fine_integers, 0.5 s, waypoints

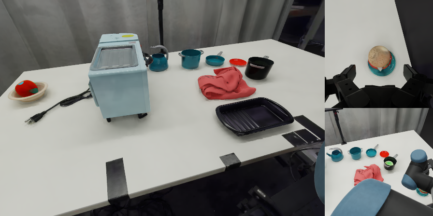R 339 -445 158, -14 -41 -90, -95 31 0, 85. Camera 147 380 416, 72 -29 -63, -40 -92 -4
33939,-44501,15824,16128,-22303,3691,8491

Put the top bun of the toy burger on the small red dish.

33066,-44744,13782,15667,-22488,3651,8500
